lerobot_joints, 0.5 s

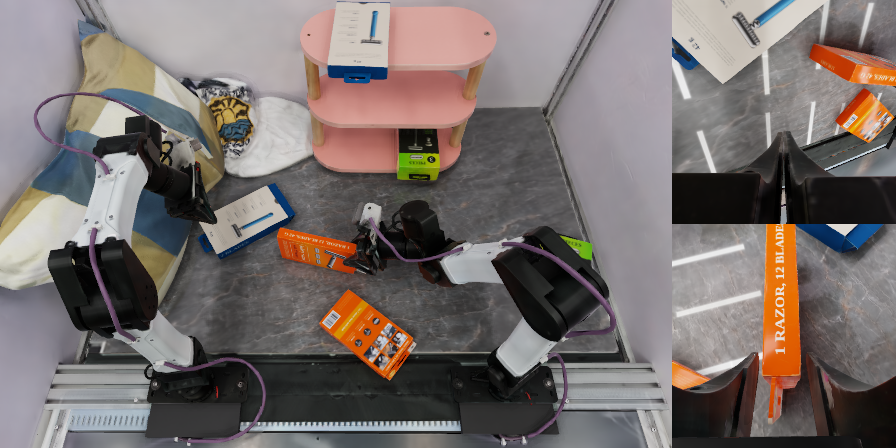R joints 34 95 34 33 -38 -17, 265 -6 77, 23 91 -35, 97 -25 -2, 40. L joints 9 94 84 -70 25 2, 305 282 173, 23 -40 -89, 4 -91 42, 0. Camera -175 -3 944, 51 3 -86, 0 -100 -3
{"right_j1.pos": 34.4, "right_j2.pos": 94.6, "right_j3.pos": 34.2, "right_j4.pos": 33.1, "right_j5.pos": -37.6, "right_j6.pos": -16.8, "right_grip.pos": 47, "left_j1.pos": 9.2, "left_j2.pos": 94.1, "left_j3.pos": 84.1, "left_j4.pos": -69.6, "left_j5.pos": 24.8, "left_j6.pos": 1.6, "left_grip.pos": 0}

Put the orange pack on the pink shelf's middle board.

{"right_j1.pos": 34.9, "right_j2.pos": 96.6, "right_j3.pos": 34.0, "right_j4.pos": 35.6, "right_j5.pos": -37.1, "right_j6.pos": -16.8, "right_grip.pos": 10, "left_j1.pos": 9.2, "left_j2.pos": 94.1, "left_j3.pos": 84.1, "left_j4.pos": -69.6, "left_j5.pos": 25.1, "left_j6.pos": 1.6, "left_grip.pos": 0}
